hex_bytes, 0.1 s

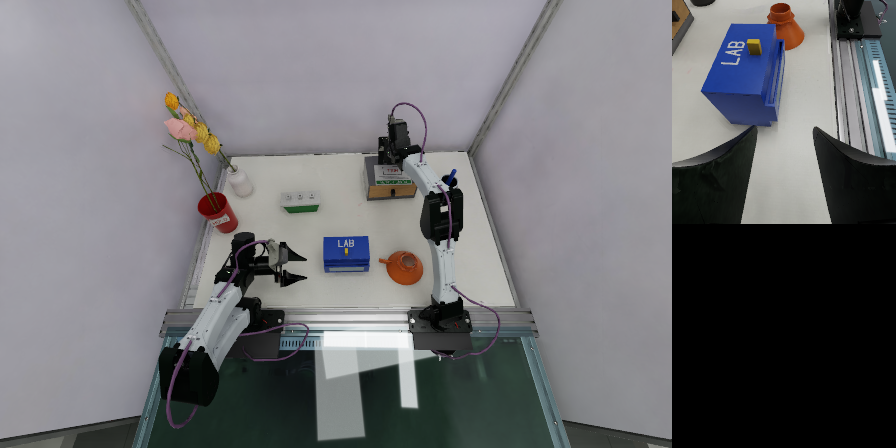R 187 825 774, -2 63 77, -100 -1 -2, 59. L -132 823 312, 97 20 12, 12 2 -99, 59. Camera 962, -3 87 50, 100 3 0

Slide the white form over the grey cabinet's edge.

8228018208008008004E58008008008008008004FF
